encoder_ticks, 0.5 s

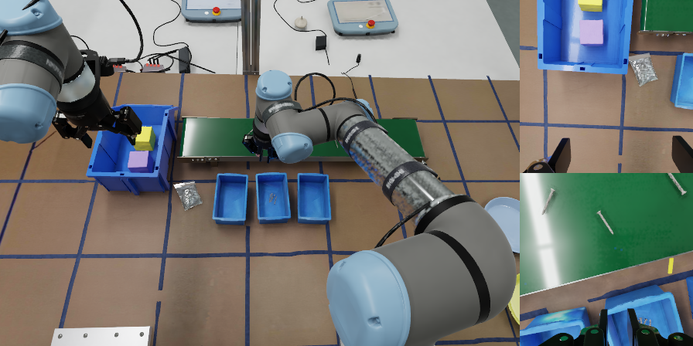R joints 107 -66 90 -116 -89 33, 572 -58 52, 0 0 -100, -25 -97 0, 20. L joints -87 -85 -89 -96 91 0, 461 277 306, 1 -1 -100, 6 -100 1, 88. Camera 77 -17 915, 46 -3 -89, -1 -100 2
3262,1298,3075,726,1039,2421,20,1062,1083,1037,956,3079,2052,88

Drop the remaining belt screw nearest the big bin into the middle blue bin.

3269,1507,2782,806,1029,2755,20,1062,1083,1037,956,3079,2052,88
